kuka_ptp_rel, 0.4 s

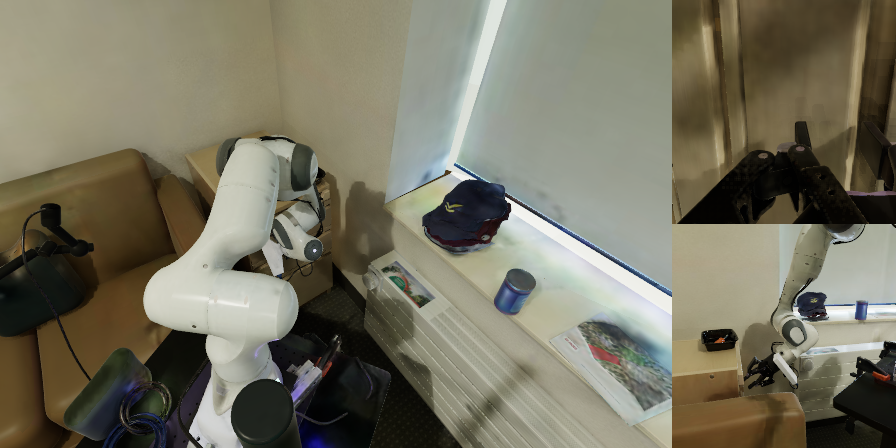R joints 15 65 2 -101 130 135 -82, 568 297 -114, 41 72 -56, 28 48 83, 40. Camera -252 -319 938, 66 29 -70, 40 -92 0

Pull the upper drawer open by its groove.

PTP_REL {A1 0.31, A2 0.12, A3 -0.26, A4 0.13, A5 0.11, A6 -0.07, A7 0.23}
